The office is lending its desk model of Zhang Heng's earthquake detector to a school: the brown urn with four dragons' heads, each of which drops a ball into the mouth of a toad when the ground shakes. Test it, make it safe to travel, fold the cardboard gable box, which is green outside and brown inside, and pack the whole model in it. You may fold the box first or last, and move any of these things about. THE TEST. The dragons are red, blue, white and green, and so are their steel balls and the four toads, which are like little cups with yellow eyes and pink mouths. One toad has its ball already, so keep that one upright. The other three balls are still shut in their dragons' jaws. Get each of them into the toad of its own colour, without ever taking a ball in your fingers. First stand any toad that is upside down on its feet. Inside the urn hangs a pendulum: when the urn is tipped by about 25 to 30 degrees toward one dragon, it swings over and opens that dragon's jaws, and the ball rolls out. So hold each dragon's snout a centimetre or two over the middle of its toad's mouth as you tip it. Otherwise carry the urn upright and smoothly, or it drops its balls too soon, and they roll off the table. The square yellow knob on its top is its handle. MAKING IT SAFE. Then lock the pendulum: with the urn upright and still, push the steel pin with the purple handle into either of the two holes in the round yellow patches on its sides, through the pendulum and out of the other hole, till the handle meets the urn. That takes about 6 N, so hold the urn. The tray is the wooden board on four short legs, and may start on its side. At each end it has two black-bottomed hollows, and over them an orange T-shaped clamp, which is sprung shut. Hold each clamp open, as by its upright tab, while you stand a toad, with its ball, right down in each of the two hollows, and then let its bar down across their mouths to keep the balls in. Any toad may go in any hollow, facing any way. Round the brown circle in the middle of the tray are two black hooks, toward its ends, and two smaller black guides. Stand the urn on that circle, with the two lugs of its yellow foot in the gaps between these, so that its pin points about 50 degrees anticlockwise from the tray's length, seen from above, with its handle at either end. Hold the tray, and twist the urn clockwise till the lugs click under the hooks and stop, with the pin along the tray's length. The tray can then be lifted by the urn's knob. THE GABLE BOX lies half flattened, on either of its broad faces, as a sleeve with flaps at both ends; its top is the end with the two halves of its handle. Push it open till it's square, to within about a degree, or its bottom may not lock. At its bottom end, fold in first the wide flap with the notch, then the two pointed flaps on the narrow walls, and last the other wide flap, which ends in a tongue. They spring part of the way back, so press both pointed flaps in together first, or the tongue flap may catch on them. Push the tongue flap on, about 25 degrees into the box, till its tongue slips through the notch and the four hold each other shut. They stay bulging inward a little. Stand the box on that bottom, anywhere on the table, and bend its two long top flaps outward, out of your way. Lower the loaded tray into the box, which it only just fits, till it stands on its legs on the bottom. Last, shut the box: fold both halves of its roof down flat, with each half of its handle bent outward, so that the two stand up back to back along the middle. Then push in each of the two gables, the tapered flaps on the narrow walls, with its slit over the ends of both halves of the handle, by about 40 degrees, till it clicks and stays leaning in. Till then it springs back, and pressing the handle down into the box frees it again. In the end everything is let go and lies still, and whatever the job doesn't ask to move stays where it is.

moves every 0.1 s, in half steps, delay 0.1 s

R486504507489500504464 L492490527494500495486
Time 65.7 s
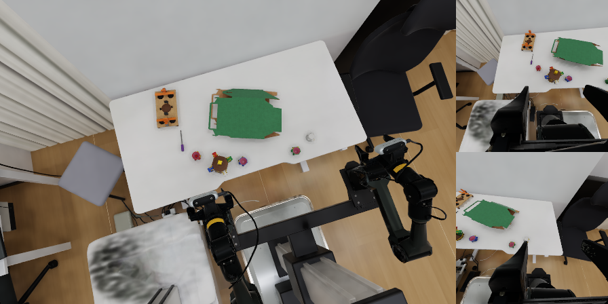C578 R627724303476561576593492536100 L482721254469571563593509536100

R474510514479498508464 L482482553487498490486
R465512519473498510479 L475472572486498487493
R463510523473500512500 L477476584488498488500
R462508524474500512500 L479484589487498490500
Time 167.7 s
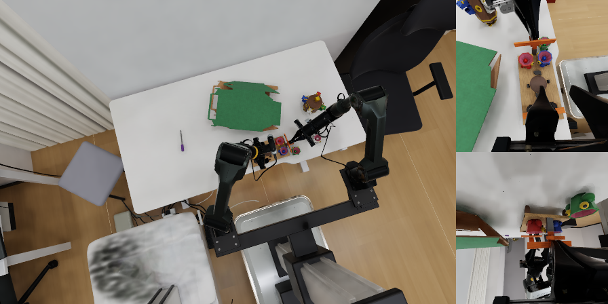C578 R572791322429558459549499413000 L546787308558580517525502403047

L491494496
L495494497
L495494497
L495494497
L495494497
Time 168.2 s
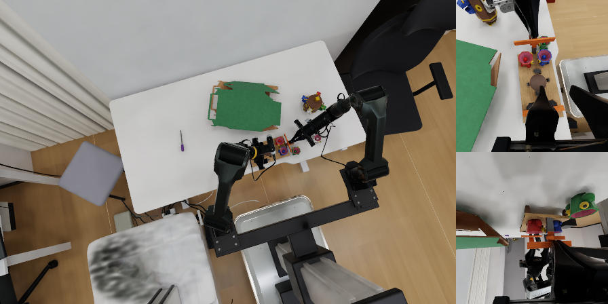C578 R572791322429558459549499413000 L546787308558580517525502403047

L496496498
L496498498
hold
hold
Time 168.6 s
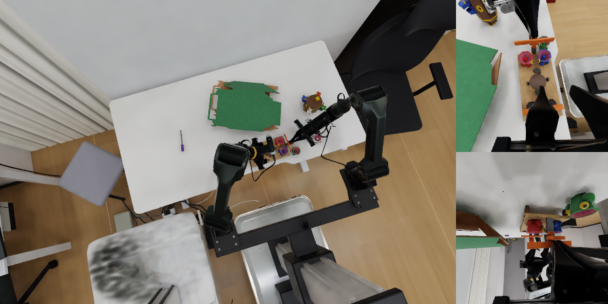C578 R572791322429558459549499413000 L545786307558580517525502403047

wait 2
R496498500505500485500
R489494499510500469500
R487494499513502458500
R484492497515502454500
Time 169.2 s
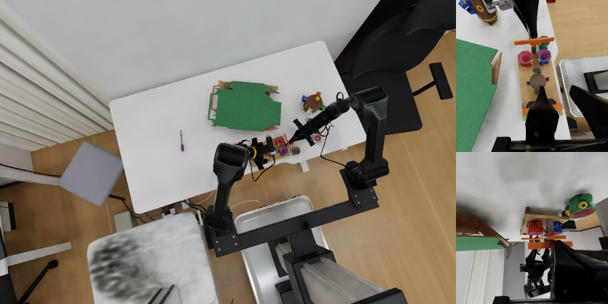C578 R571792322435566461550498413000 L545786307557580517525502403047

R485494495513502453500
R484492492513502453500
R483492490512502455500
R481492489512500455500
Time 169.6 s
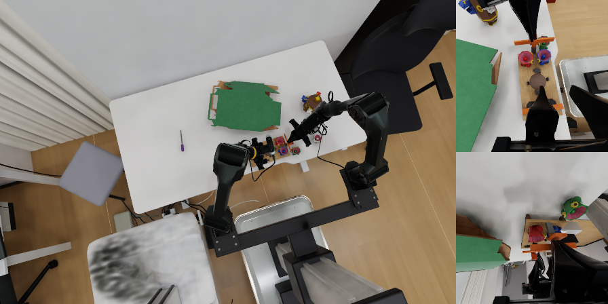C578 R570793322456584469547492412000 L545786307557580517525502403047

R479494488512500455500
R481496489512500455500
R484500488510502454500
R488502488511500452500
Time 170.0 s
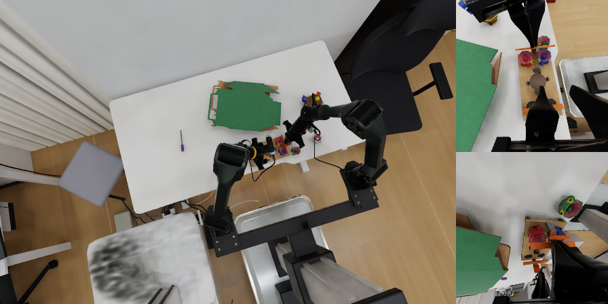C578 R566795321479595476545487411000 L545786307557580517525502403047

R487506485508500458500
R488508479504500462500
R492478474499496473540
R497446472497494483540
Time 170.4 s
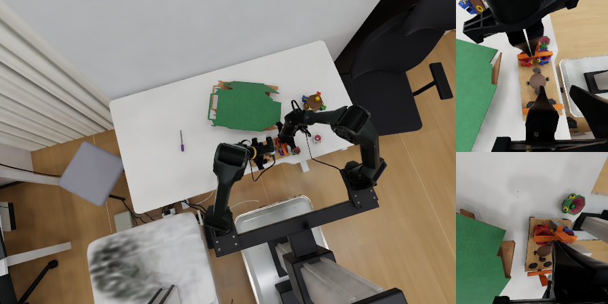C578 R562797322498599485542487410006 L545786307557580517525502403047

R509426471497480492540
R517416473500466500526
R522416471503454503512
R530420468503448503500
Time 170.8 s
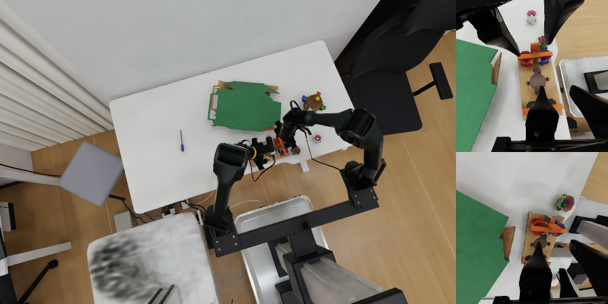C578 R561788321500599487549489414056 L545786307557580517525502403047

R535424468504448502500 L497500503499488511460
R535424468505448503500 L493502506497474521460
R537426468507448503500 L490504508496464527469
R537426468507448503500 L487506509495458531489
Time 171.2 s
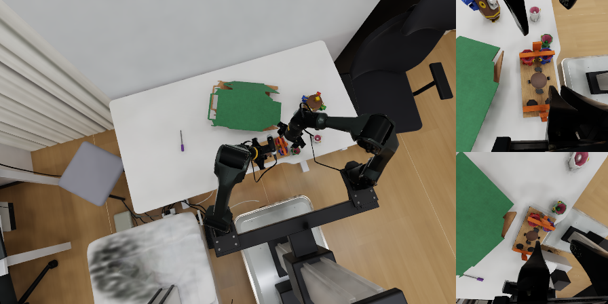C578 R564776317497600493571497429058 L545786308552583521531504405006

R536426470509448504500 L483508508493456530500
R536428470509448504500 L483506508492454527500
R536430470511450505500 L482506510491454524500
R536430470512450503500 L485502513489454524500
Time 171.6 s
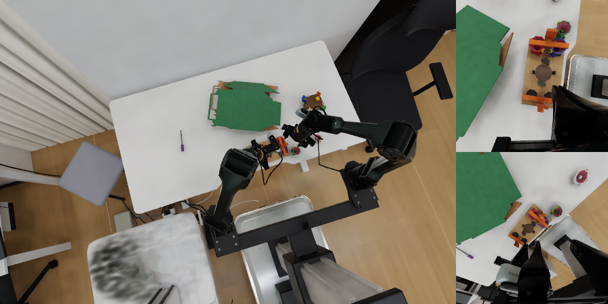C578 R567764314491600499587507450058 L543787308532591527550507414000

R538432471514450504500 L489500515488454521500
R539432472516450503500 L490500513487452518500
R542434471516452503500 L491500511486452516500
R544436472518452504500 L490502507484454515500
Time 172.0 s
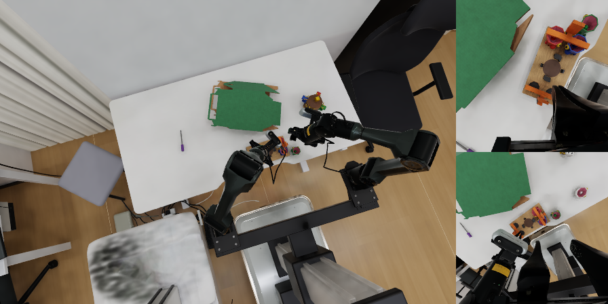C578 R571753311484598506595517475058 L541787310515595528570510429000

R550438472519452502500 L490506502483454514500
R552440473522452501500 L489510499479452512500
R560446475522454499500 L490510498477452511500
R565450475522454499500 L491510496476454509500
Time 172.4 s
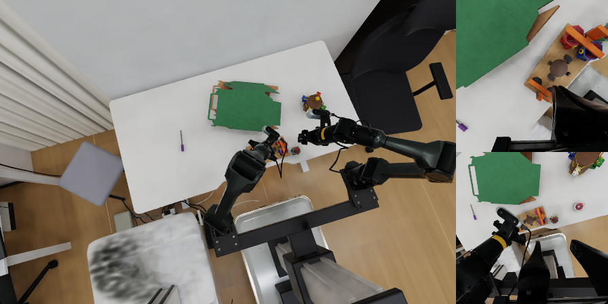C578 R577743308475596514597525502058 L540786312503597523585510447000

R573460476524456496500 L492510494475454506500
R579470477526456492500 L492510494475454506500
R584488479525456485500 L489510495473452505500
R587502483524456480500 L489510495472452503500
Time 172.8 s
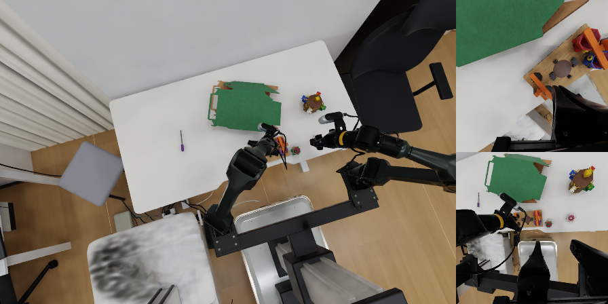C578 R587736305470593521593524527058 L539787313497599512595507468000

R580522488523456478500 L490510493471454502500
R574536492522456475500 L492508494470454499500
R559548496520456472500 L494508493470456499500
R544554500519456473500 L494508493469456497500
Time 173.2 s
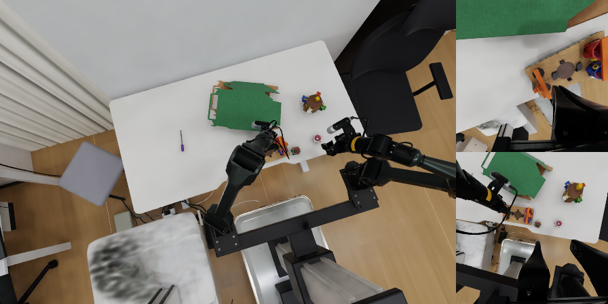C578 R599741304473593527586510551058 L537787314496600498600504492000

R526556505517456477500 L495508491469456497500
R515556507518454480500 L495506491469456497500
R506554507517454482500 L498506490477470498500
R503554508515454481500 L500506491485484500500
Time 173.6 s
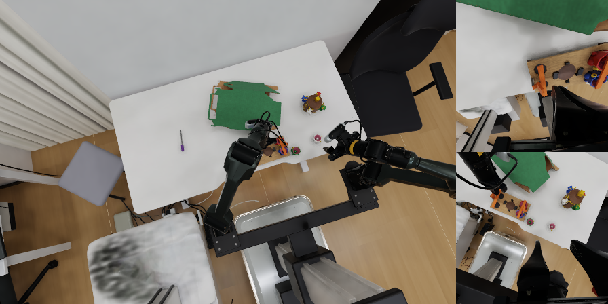C578 R604750306476592530572496570058 L536788314501599484599501515000

R500556509514452480500 L502506490490494502500
R498558510514452480500 L502504492493496501500
R496556509514452480500 L502504492493498501500
R496556509511452481500 L502504492493498501500
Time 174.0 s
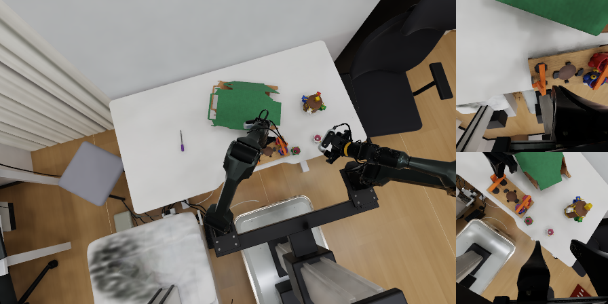C578 R604759308476592531550484585058 L536788314502598481598501518000

R496556509508452482500 L501504494
R494558508506450483500 L500504496
R492564507501450487500
R491568505498450490500
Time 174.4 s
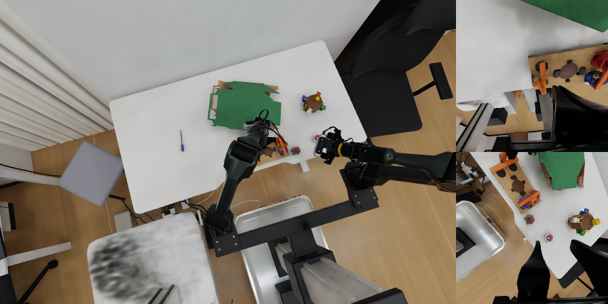C578 R602769310475592529525477594058 L536789313502598478598502519000

R487574505491452496500
R485580504485454500500
R480580504478458510500
R480572504477464516500
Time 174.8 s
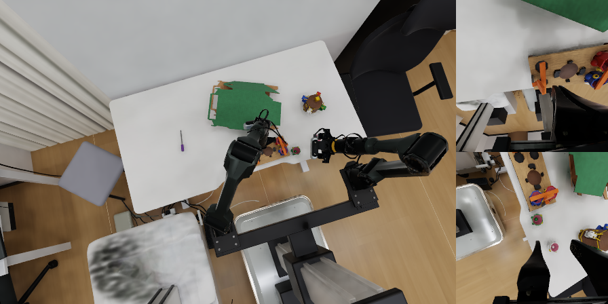C578 R601782312471595515501484599058 L536789313502598478598502519000

R481548507484474515500
R486538507487480518500
R490536507487486518500
R491534505488488516500
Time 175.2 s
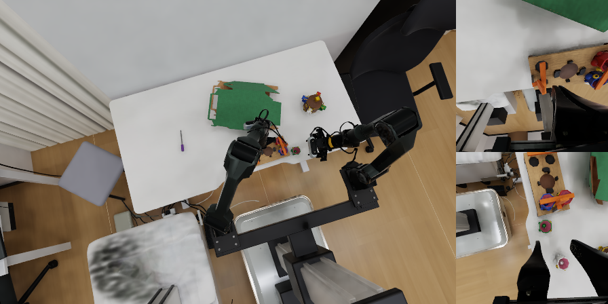C578 R598791312460592500490495599058 L536789313502598478598502519000

R493526506491490514500
R496522505492492512500
R498520504495492511500
R499518502495492511500
